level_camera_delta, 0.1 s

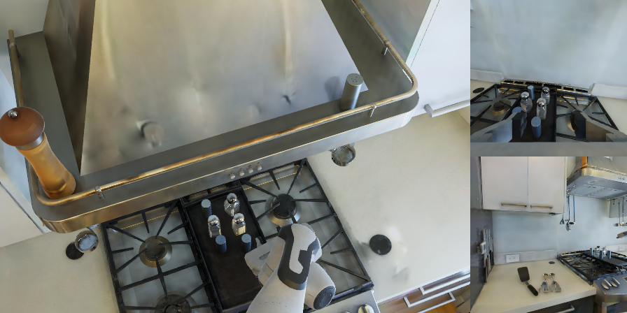R 88 1281 539, -40 50 77, 88 -4 48, 54. Camera 1566, -1 85 53, 100 1 0

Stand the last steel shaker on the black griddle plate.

R512417472501507505499
